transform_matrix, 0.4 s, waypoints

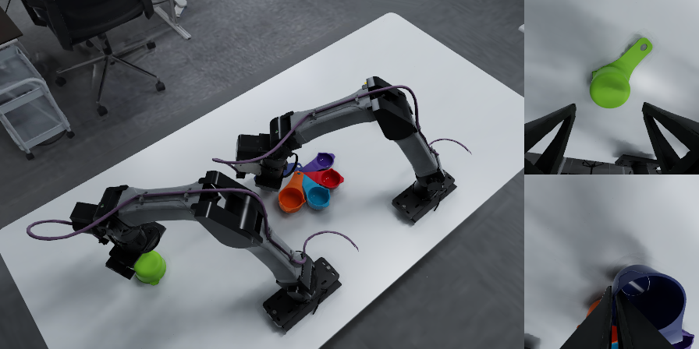R 278 118 47, 12 8 -99, 64 -77 2, 4. L 290 492 85, 0 -1 -100, 40 -91 0, 89. Camera -193 520 1059, 42 -35 -84, -62 -78 1
right matrix: 0.760 0.639 0.118 0.278 0.634 -0.769 0.078 0.118 0.140 0.015 -0.990 0.047; gripper: 0.004
left matrix: 0.914 0.405 -0.004 0.290 0.405 -0.914 -0.007 0.492 -0.006 0.005 -1.000 0.085; gripper: 0.089

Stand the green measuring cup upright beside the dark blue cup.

right matrix: 0.766 0.627 0.146 0.274 0.621 -0.779 0.087 0.119 0.168 0.024 -0.986 0.056; gripper: 0.000
left matrix: 0.915 0.405 -0.004 0.290 0.404 -0.915 -0.007 0.491 -0.007 0.005 -1.000 0.085; gripper: 0.090
